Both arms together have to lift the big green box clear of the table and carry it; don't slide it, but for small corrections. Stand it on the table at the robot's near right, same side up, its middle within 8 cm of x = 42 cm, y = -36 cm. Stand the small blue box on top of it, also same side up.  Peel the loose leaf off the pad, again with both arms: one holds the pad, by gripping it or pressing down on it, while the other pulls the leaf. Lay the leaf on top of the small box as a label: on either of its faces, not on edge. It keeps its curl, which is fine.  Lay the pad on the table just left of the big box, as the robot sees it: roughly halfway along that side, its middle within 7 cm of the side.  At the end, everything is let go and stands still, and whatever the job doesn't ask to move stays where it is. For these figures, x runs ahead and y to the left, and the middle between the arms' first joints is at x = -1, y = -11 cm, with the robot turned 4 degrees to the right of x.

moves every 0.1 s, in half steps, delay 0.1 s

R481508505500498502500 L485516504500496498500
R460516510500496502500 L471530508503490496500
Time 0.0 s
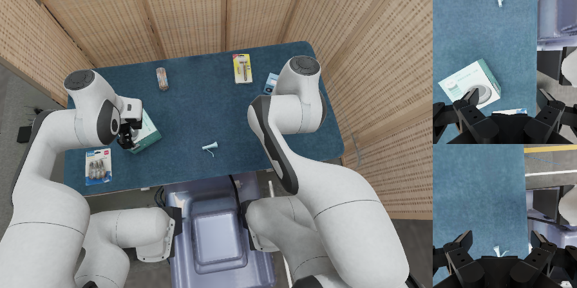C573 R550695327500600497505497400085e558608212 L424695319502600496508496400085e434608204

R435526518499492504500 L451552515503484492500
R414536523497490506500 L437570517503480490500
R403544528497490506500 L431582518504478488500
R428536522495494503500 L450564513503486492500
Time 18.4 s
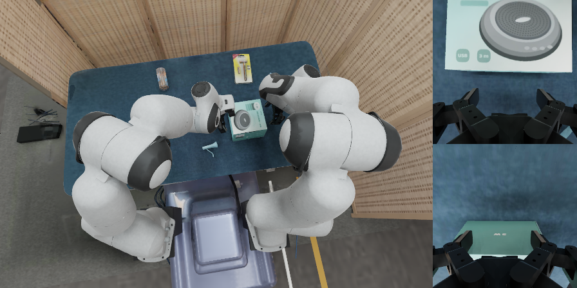C573 R562748363475597495518499402085e560607282 L508753356526596504517500401085e451615280

R518416539507468495500 L458466431498498500460
R522440566507458491500 L452478414498496500462
R526464585507452491500 L451486408498494498471
R520486572505464495500 L462492430500496500481
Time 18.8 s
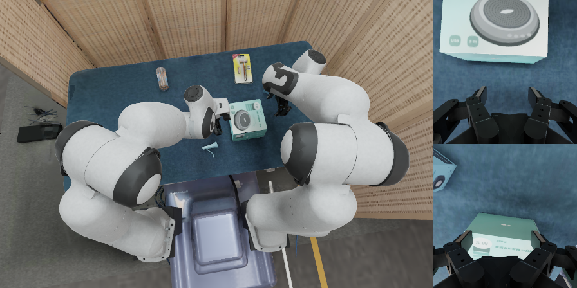C573 R565735368480598495532502405085e559605277 L502748348526596504519499402057e448609272

R518504580505462495500 L463496434502494500491
R517516590505458495500 L463498434504494499500
R513518577503464496500 L472500447504496499500
R513518587503462494500 L471500449504496501500
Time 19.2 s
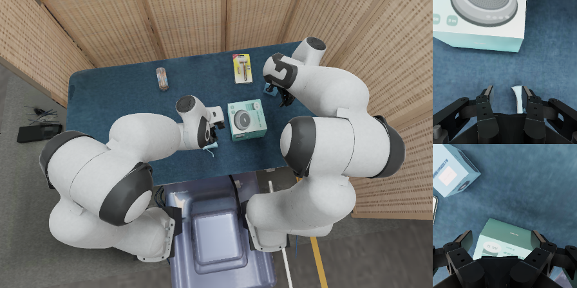C573 R567733377485599495549503413085e560607281 L497748337527596504523497403042e445606265

R516518595503456494500 L473498453506496501500
R514516581503464494500 L481498467506496501500
R515518591505462495500 L487498478
R516522597505458495500 L493498491
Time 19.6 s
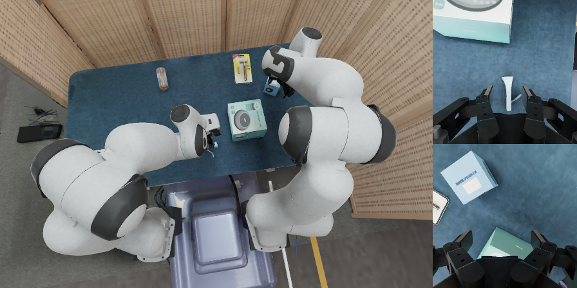C573 R569733387490599495564503423085e561611289 L493748331527596505526498403042e444604260

R512520581503464496500
R513530587503462494500
R515536587505460495500
R513534577503464494500
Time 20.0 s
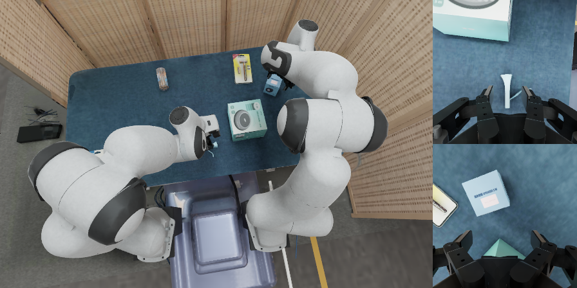C573 R571735397494600496576502435085e562615295 L493747330527596506526499403042e444604259

R510544568503466496500
R509548560503468496500
R508548552505470497500
R507544548505474497500
